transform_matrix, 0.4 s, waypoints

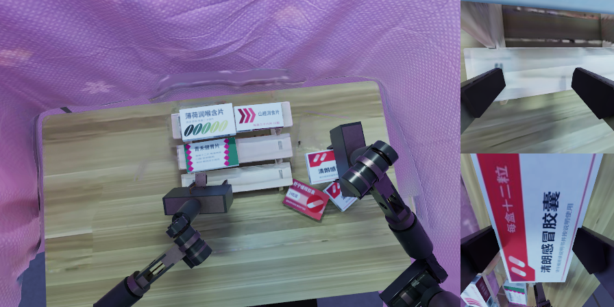R 466 -239 175, 12 0 -99, -99 -7 -12, 72. L 457 75 67, 38 -22 -90, -7 -97 21, 80. Camera 323 35 1099, 21 -2 -98, -10 -99 0
right matrix: 0.067 -0.991 0.120 0.466 -0.998 -0.067 0.004 -0.239 0.004 -0.120 -0.993 0.175; gripper: 0.072
left matrix: 0.923 -0.073 0.377 0.457 0.015 -0.974 -0.224 0.075 0.384 0.213 -0.898 0.067; gripper: 0.080

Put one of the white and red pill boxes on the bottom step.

right matrix: 0.035 -0.982 0.183 0.450 -0.999 -0.037 -0.006 -0.132 0.013 -0.183 -0.983 0.116; gripper: 0.069
left matrix: 0.925 -0.071 0.372 0.455 0.015 -0.975 -0.223 0.077 0.379 0.212 -0.901 0.063
